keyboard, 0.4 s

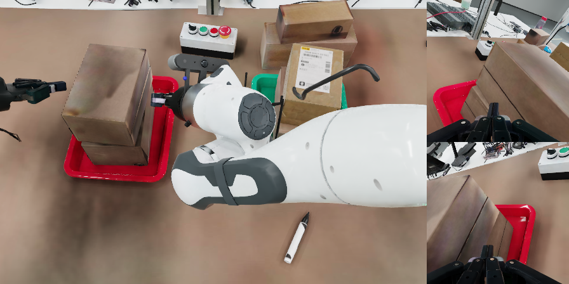R -115 684 500, -51 64 57, 85 46 26, 1. L -365 679 533, 77 42 49, 64 -41 -65, 0. Camera 860, 0 87 49, 100 0 0

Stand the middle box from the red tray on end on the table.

R> a37 f12 w5 x1 L> d34 f11 s3
